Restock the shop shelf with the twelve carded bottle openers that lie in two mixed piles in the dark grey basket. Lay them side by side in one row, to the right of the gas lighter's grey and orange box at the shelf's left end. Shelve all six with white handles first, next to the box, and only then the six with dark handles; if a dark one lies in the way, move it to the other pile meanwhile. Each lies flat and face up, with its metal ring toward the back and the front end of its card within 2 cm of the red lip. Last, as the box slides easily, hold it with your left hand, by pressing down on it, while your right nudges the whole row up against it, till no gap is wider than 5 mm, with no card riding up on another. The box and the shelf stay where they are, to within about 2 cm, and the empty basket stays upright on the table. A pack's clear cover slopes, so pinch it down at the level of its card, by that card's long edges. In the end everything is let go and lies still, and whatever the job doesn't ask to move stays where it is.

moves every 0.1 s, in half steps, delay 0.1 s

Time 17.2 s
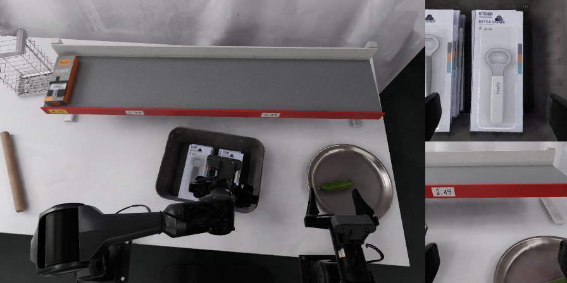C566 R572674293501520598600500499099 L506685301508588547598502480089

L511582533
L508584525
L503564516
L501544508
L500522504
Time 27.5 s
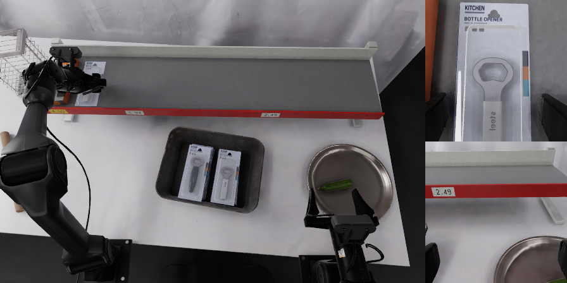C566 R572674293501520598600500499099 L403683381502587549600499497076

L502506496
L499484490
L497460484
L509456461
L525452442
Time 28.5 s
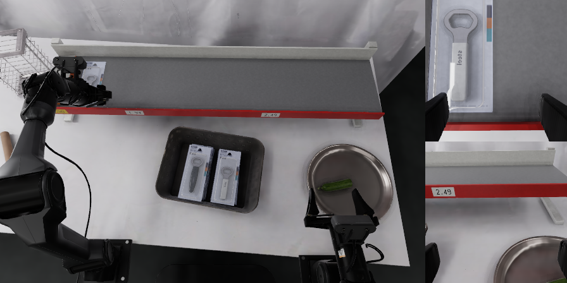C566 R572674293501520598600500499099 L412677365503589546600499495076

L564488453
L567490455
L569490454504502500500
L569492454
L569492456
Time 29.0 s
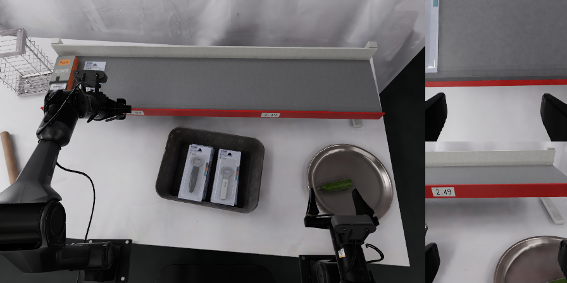C566 R572674293501520598600500499099 L427677354504589546600499493079

L569492456
L569492456504500500505
L567492457
L569492456504502500500
L569492454
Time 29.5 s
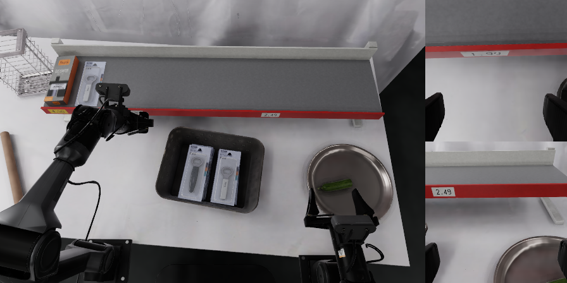C566 R572674293501520598600500499099 L442676344504589546600499492083

L567494455
L566496451502500500500
L566496451
L566496451502500500500
L564496451
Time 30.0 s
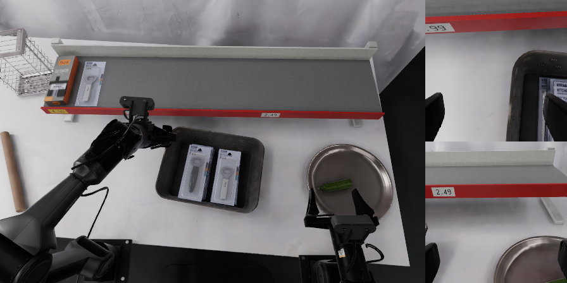C566 R572674293501520598600500499099 L458676334505588547599500490083

L564496451500500502500
L562496451
L564498453500500500500
L567502457
L569506456502500500500
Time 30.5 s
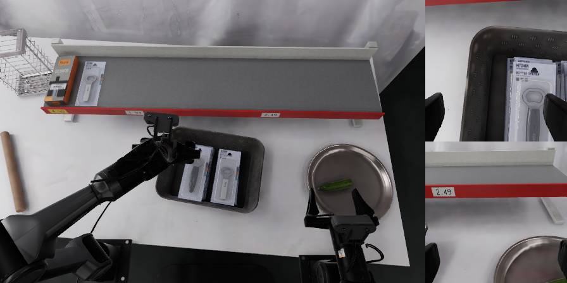C566 R572674293501520598600500499099 L473676323506588547599500488083

L569508456
L567510459
L567510459502500502500
L567514459
L565518459
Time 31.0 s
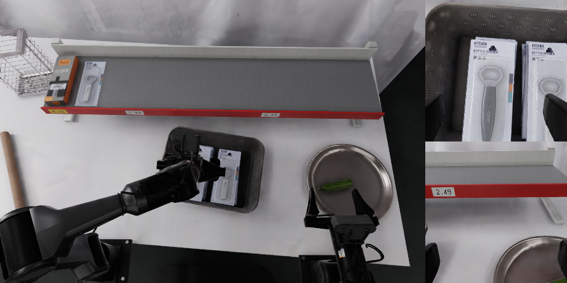C566 R572674293501520598600500499099 L488679313506588547599500487083

L561518463502500500500
L540512475
L533510481
L529508484
L529510484
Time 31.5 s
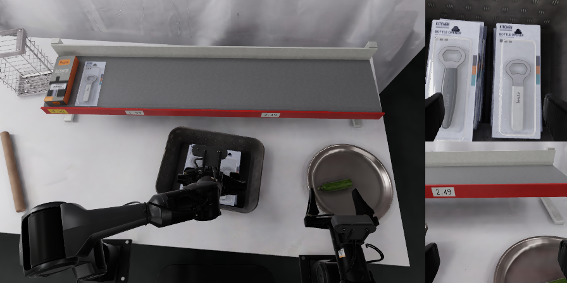C566 R572674293501520598600500499099 L499683306507588547599499486083

L525508486502500502500
L519506490
L515504493
L514502495
L514502495
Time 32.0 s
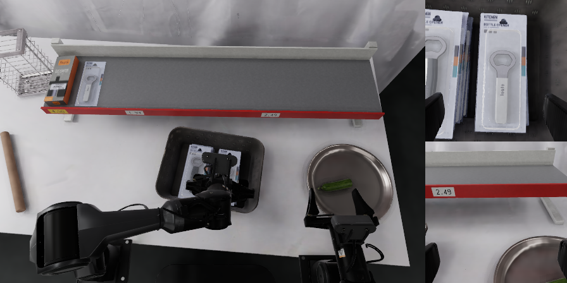C566 R572674293501520598600500499099 L504685303507588547599500485083

L512502495
L512502495
L506500498
hold
L500496504
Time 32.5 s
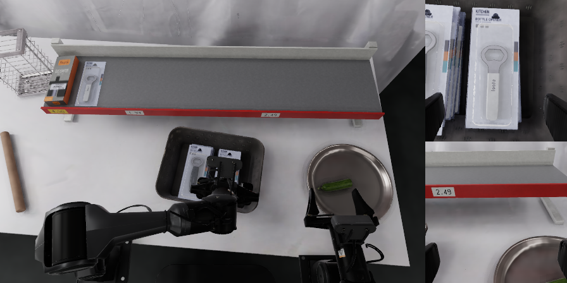C566 R572674293501520598600500499099 L506687301507588547599500485083

L498496504
L498496504
L498496502
hold
hold
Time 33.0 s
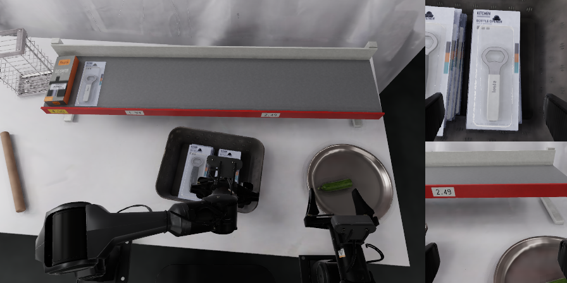C566 R572674293501520598600500499099 L506686301507587548599500486083

hold
hold
L501522514500502500495
L502542526500504500495
L505560534
L505568538
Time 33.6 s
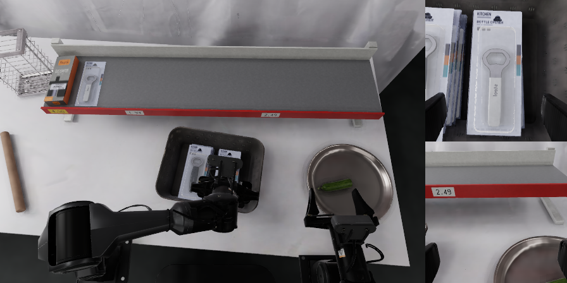C566 R572674293501520598600500499099 L506689303506587548599502485080

L505574532
L502580526
L501564516
L501546508
L500524504
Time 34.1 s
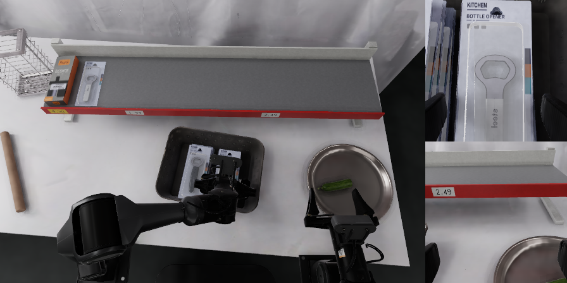C566 R572674293501520598600500499099 L507703308507587548599502483079

L498512502
L496506502
L494506502
L494506500
L494506502
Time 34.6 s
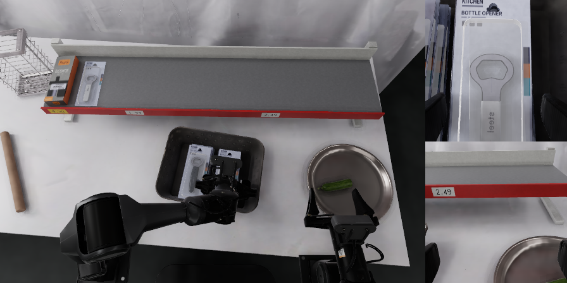C566 R572674293501520598600500499099 L508705308507587548599501483079

L496504502500502500494
L498502502500502500494
L500500500500502500488
L500498500500500500488
L500498500500500500488
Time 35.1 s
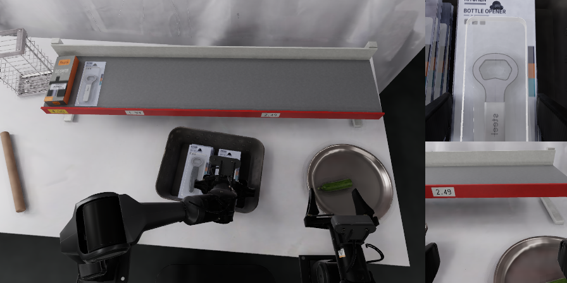C566 R572674293501520598600500499099 L507706309507587548599501483069

L500498500500500500488
L502498500500500500494
L500498500500500500494
L500472500500500500494
L502446500500500498504
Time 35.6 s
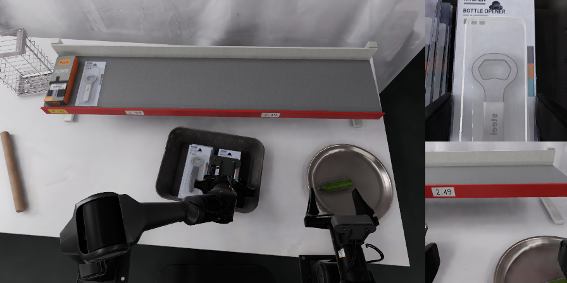C566 R572674293501520598600500499099 L507706309507587548599501483068

L500406500
L498378502500496500500
L483366507
L467368513498494502500
L440388525498494502500
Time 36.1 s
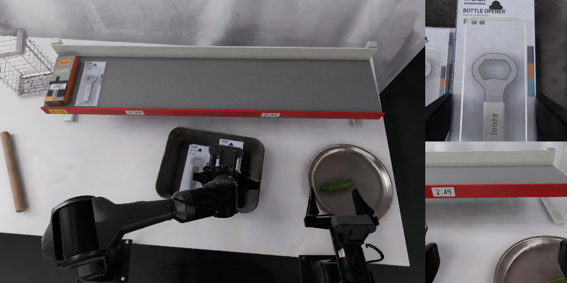C566 R572674293501520598600500499099 L507686310508587549599500484068

L420406534498494502500
L413440539
L417464539498496500500
L420482534
L426494534498498500500
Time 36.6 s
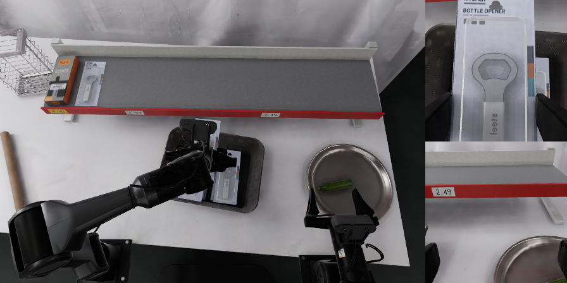C566 R572674293501520598600500499099 L490670318504587549599501489068

L429498536
L431500536
L429500538500500498500
L431498538
L431498538500500496500
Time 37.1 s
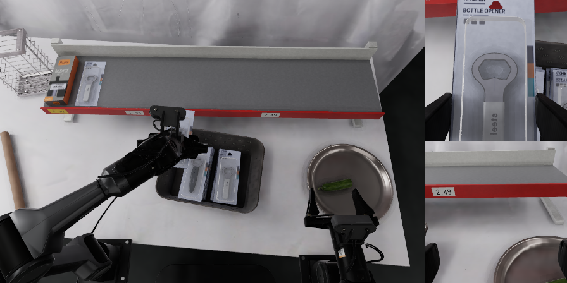C566 R572674293501520598600500499099 L473670326502588548600502491068

L431500538
L431500538500500498500
L433498539
L433498539502500498500
L431498540
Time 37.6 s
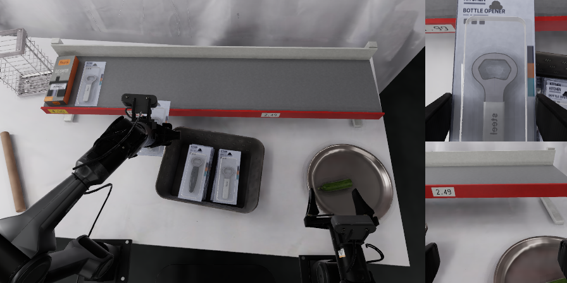C566 R572674293501520598600500499099 L457671334501589546600502494068

L433498539502500496500
L433498543
L436500547502500496500
L438502551
L440504559504500498500
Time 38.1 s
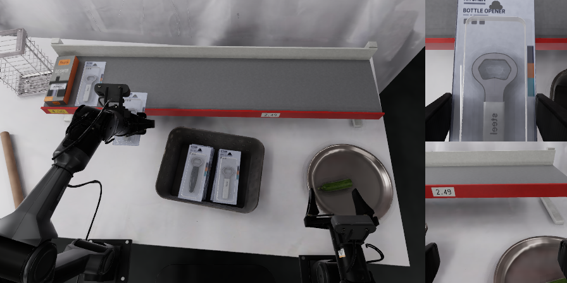C566 R572674293501520598600500499099 L440672342501589546600501496068

L445506563
L451508562506500498500
L468502549506500498500
L480504546506500496500
L485504543
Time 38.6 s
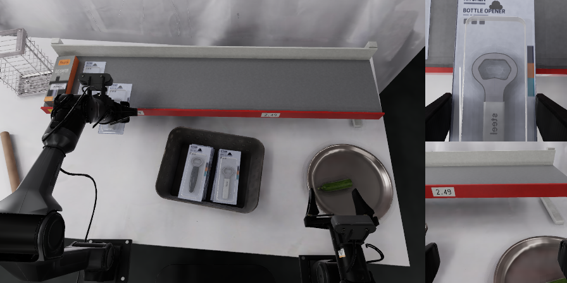C566 R572674293501520598600500499099 L429675352501589546600501497068

L487506543
L491504539
L495502535
L496500530
L496498528
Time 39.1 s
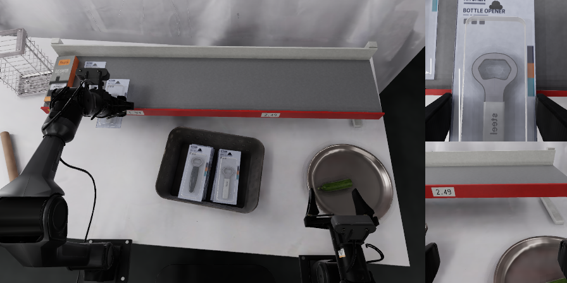C566 R572674293501520598600500499099 L426678357501589546600500497068

L496498526
L496498526
L496498526
L500496522
L501494516
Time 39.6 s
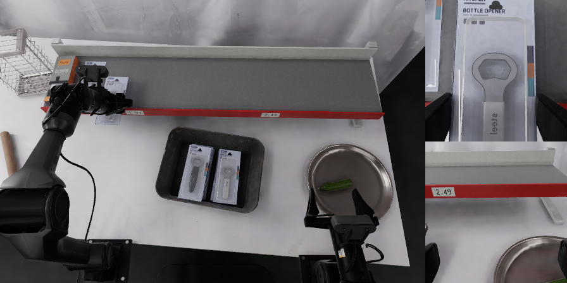C566 R572674293501520598600500499099 L424679360501589545600500496068

L503492514
L503492512
L505492512
L505492512
L503494510
L502496506
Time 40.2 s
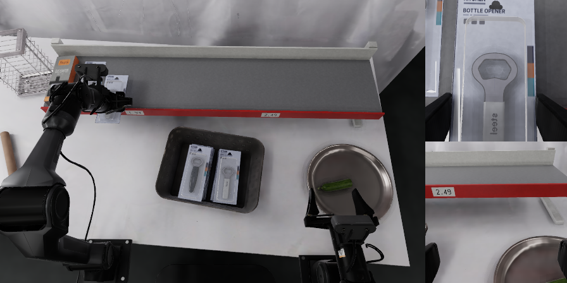C566 R572674293501520598600500499099 L424679362502588547600500497068

L502498504
hold
hold
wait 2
L494500529500498500500
L491500559
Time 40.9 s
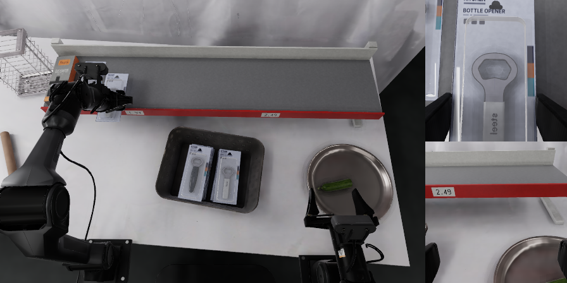C566 R572674293501520598600500499099 L424678363502588548600499497068

L487500563500496500500
L486510553
L488516547
L489522537
L490526527
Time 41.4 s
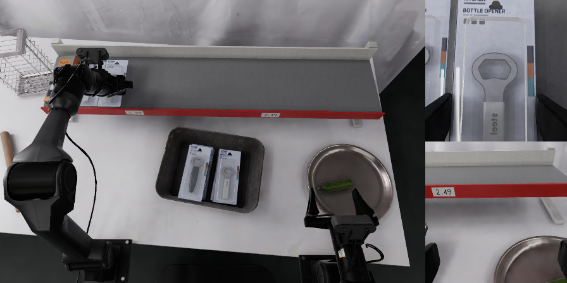C566 R572674293501520598600500499099 L423680376502587549600499497068

L491526513
L493524507
L496514504
L496508502
L498504500
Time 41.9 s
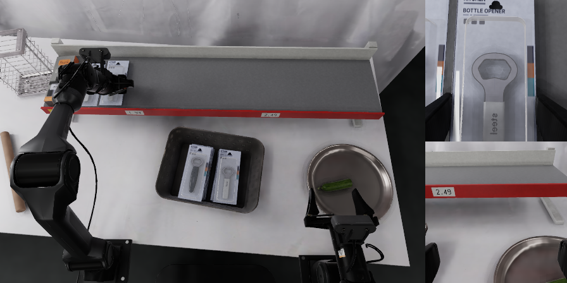C566 R572674293501520598600500499099 L422684379502588548600499498068

L498504498
L498504496500500500514
L498504496498500500508
L498504496
L498504494
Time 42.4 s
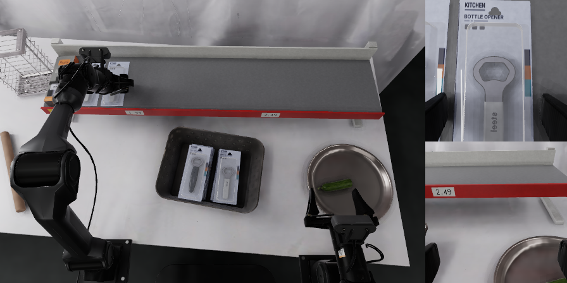C566 R572674293501520598600500499099 L422684380502587548600499498077

L498504494
L500504494
L500504494
L501482490
L501460484
L513454463
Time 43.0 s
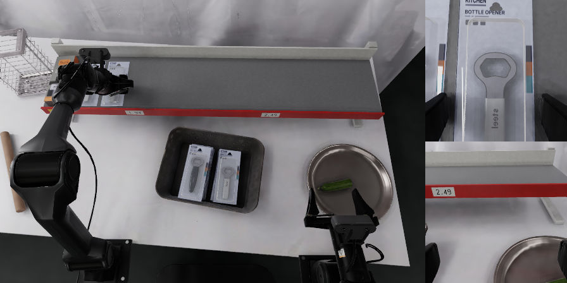C566 R572674293501520598600500499099 L422684379502589546600499498076

L526454444
L536464429504502502500
L530480445
L539486455
L549486454
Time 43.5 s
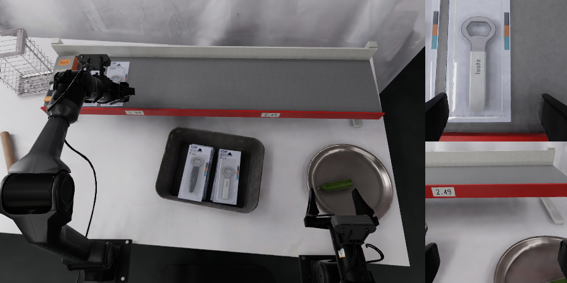C566 R572674293501520598600500499099 L426678367502589546600499497076

L562488445504502502500
L547488460
L549490464504502500505
L557490459504500500505
L566492453
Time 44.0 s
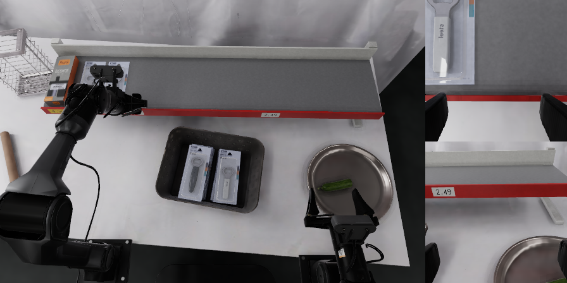C566 R572674293501520598600500499099 L436677357503589545600499496079

L551492464
L549494464504500502500
L557494459
L566494451504502500500
L551494462
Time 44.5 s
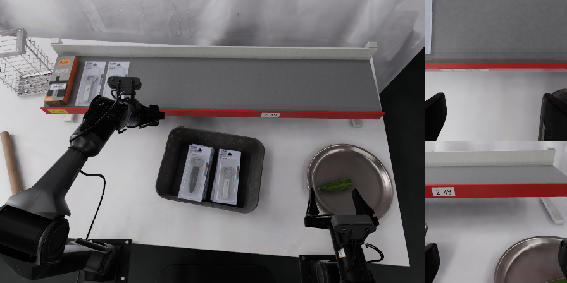C566 R572674293501520598600500499099 L449677348503589546600500495080

L549496460502500500505
L555496456502500502505
L564496447
L547496460
L547496460
